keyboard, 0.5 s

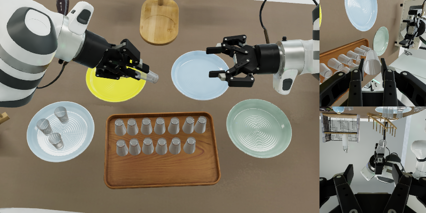R 141 656 492, -100 7 -3, 3 3 -100, 68. L -32 655 460, 80 59 -1, 59 -80 0, 33. Camera 850, 2 87 49, 100 -2 0

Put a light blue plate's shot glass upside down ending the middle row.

R> a50 f1 s1 k1 j1 x1 L> d9 w5 l15 x33
